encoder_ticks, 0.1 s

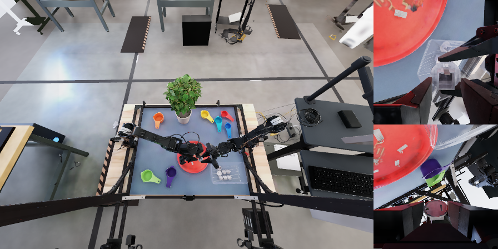R joints 20 84 28 34 1 32, -140 -84 140, -32 87 -38, -86 -10 49, 33. L joints -15 113 87 -21 0 -122, -134 -57 162, -17 -68 -71, 36 -72 60, 27. Camera -301 19 1035, 43 0 -90, 0 -100 0
2279,3000,2361,2437,2054,2414,33,1880,3330,3035,1812,2049,661,27

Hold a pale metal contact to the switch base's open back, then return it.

2279,3000,2361,2437,2054,2414,0,1880,3293,2994,1802,2048,741,27
